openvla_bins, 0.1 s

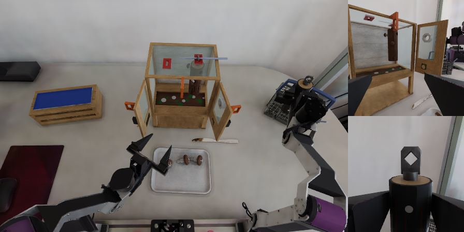R 485 -106 708, 42 -76 49, 90 31 -30, 52. L -50 95 681, 54 -73 42, 84 46 -29, 87. Camera 848, 1 -52 -85

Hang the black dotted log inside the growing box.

117 133 124 128 124 124 33 135 128 128 127 129 130 255
